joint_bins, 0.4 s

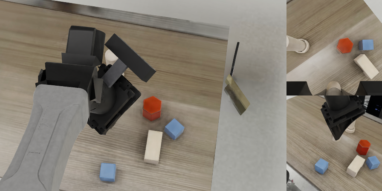R joints 4 74 50 -47 16 38, 240 -2 74, 31 -25 -92, -59 -81 2, 26. Camera -18 -127 827, 39 8 -92, 19 -98 0

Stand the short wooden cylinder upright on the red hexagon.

128 127 127 128 128 128 67
